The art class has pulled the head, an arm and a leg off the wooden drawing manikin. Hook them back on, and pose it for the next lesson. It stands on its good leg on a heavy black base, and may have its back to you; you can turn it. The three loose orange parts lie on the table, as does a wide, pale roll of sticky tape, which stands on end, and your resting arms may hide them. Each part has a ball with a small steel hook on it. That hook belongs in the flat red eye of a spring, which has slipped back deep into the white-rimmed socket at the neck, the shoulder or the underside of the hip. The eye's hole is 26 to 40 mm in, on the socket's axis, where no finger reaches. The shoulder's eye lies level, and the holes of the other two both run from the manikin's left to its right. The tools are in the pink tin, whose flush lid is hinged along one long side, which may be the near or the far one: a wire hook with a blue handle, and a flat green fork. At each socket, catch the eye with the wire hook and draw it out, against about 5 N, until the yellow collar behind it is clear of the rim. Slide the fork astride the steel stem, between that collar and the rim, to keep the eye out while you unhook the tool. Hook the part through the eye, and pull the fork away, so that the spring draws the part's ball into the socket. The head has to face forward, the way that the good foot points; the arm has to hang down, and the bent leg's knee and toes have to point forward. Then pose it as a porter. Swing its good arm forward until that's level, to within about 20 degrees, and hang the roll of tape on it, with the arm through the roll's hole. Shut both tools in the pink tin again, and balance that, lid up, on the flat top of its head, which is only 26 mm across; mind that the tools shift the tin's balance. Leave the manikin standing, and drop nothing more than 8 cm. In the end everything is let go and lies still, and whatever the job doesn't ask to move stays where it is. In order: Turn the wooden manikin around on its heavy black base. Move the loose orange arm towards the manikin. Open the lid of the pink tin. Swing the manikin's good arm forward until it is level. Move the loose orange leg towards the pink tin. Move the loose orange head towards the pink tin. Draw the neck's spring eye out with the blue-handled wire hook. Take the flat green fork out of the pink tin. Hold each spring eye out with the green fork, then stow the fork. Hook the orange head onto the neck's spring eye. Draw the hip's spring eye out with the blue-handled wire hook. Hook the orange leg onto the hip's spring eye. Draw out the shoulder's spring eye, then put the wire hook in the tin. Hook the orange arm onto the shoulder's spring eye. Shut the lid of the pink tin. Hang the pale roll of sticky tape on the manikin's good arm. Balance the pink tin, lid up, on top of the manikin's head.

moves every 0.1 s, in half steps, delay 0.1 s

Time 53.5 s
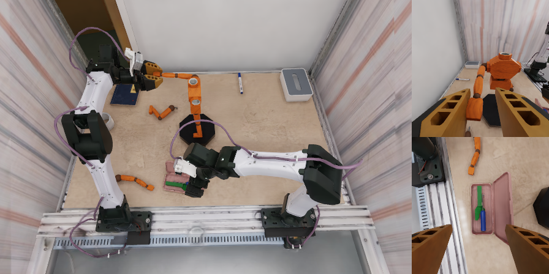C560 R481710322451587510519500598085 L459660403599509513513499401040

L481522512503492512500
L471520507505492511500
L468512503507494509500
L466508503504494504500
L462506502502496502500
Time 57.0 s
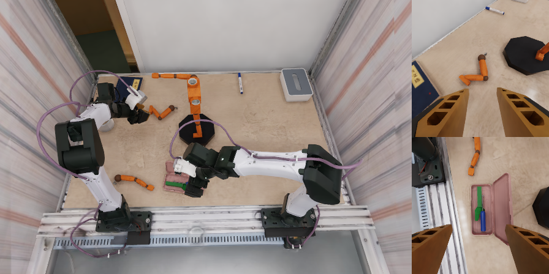C560 R481709322451587510519500598085 L436711402557567548565499424045

L512552539482474520500
L502546538486476517500
L500536536490478515500
L502532538493482513500
L502530536495484512500
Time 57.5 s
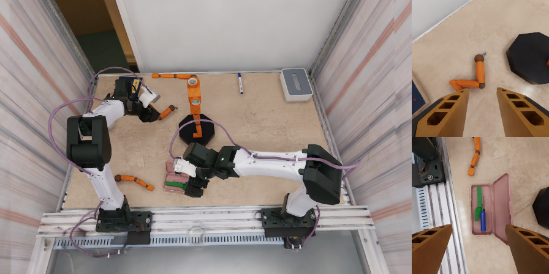C560 R481709322451587510519500598085 L442716403549575545570498428045

L495526534497486510500
L493524531497490508500
L495522532499492508500
L501522532499492508500
L507522531499494506500
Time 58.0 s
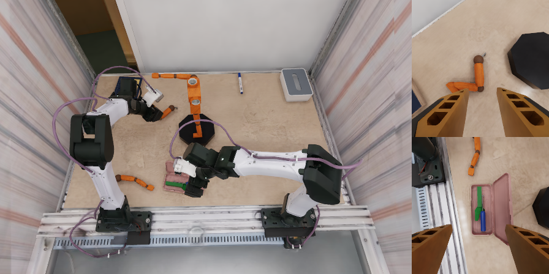C560 R481709322451587510519500598085 L445717405546577544571497430045

L501522530499494506500
L493520529501492506500
L489520529501492506500
L489518529501492506500
L489518529501492506500
L489518527501492506500
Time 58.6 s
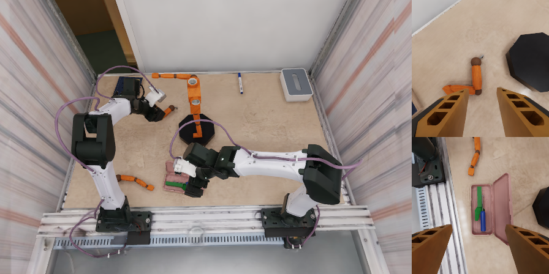C560 R481709322451587510519500598085 L446718405546578543571497429045

L490516523501492506500
L492508517504494504500
L496496518506496503500
L501492514506500501500
L501492510
